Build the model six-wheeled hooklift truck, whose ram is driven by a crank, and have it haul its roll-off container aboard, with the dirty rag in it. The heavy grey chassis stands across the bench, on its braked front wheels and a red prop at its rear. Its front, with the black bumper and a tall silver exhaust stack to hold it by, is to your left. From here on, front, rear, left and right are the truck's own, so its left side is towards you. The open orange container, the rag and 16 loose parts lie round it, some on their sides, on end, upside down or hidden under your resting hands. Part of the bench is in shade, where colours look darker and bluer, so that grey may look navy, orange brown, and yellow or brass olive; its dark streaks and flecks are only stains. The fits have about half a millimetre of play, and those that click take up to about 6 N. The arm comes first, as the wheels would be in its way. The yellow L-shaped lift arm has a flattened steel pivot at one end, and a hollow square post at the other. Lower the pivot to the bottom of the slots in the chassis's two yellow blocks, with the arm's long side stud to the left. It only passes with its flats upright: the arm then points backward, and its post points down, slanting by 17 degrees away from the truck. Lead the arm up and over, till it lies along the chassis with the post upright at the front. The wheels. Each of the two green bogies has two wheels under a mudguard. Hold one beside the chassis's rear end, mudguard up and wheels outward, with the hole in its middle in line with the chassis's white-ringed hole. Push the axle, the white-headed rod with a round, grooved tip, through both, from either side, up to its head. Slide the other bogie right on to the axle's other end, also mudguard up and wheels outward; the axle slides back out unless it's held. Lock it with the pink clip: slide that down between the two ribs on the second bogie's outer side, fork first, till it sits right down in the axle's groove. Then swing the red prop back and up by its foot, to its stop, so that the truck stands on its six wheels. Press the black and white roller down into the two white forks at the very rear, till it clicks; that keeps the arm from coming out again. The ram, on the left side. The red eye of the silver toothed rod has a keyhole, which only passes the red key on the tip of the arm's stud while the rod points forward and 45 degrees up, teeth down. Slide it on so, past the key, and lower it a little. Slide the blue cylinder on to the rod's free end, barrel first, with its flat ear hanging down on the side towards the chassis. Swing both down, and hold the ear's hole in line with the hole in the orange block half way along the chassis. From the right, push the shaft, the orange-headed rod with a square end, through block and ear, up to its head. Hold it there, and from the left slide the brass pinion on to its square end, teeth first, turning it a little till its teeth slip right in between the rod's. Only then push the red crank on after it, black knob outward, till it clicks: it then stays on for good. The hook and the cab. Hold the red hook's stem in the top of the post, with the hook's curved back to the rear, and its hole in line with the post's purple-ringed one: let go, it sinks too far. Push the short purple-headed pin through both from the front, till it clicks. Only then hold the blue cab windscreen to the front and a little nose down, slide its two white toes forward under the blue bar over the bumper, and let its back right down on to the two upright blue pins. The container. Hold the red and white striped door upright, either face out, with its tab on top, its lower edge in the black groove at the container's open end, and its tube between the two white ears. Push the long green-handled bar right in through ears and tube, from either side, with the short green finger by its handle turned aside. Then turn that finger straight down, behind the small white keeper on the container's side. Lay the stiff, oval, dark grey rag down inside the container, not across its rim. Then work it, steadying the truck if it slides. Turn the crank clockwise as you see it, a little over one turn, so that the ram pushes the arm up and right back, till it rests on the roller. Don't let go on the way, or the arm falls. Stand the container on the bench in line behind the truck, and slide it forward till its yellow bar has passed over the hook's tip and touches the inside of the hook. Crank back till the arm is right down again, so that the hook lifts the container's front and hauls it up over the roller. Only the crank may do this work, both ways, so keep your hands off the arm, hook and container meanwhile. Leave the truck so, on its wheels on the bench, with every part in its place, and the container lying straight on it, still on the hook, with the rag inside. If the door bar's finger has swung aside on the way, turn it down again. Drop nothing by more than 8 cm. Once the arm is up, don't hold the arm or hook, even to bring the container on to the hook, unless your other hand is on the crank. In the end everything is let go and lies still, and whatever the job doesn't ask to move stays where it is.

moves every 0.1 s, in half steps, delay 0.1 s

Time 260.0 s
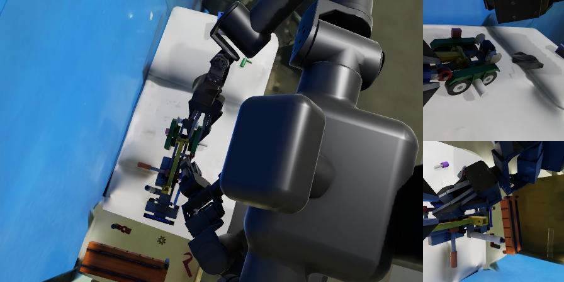C579 R489747301467555423408498538020e570675386 L484770289477563574562568462023e541714177

L502502504519498493490
L497508495519498493490
L497508495519498493490e480498485
L497506495510500498490
L498504496
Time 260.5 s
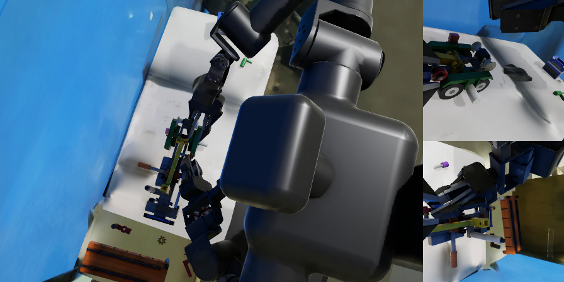C579 R489747301467555423408498538020e570675386 L484770289478551583566570474023e539714176

hold
hold
hold
R489502496505490506506
R480506494509480511506
R463508491514472516500
